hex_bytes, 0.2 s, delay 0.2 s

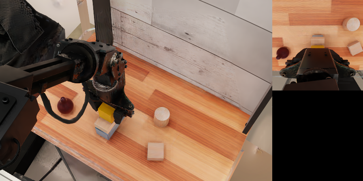R -48 566 291, 0 100 1, 85 0 -53, 41. Camera 631, 0 86 50, 100 0 0

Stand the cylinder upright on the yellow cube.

8077F675E7FF8007FC145
